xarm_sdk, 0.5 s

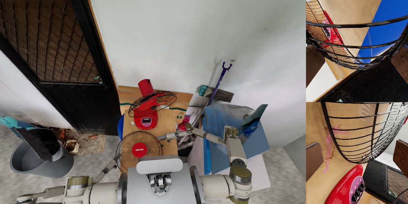R 492 -65 55, 3 92 -39, -27 38 88, 84. L 342 339 54, 79 -45 -42, -8 60 -80, 80. Camera -90 23 1324, 64 -3 -77, -6 -100 -2
right.set_servo_cartesian([491.8, -65.2, 55.2, 113.6, 15.2, -175.3])
right.set_gripper_position(850)
left.set_servo_cartesian([342.4, 339.4, 54.2, -117.5, 26.0, -132.4])
left.set_gripper_position(812)

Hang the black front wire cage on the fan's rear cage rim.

left.set_servo_cartesian([342.6, 342.9, 50.1, -116.7, 24.8, -131.9])
left.set_gripper_position(670)
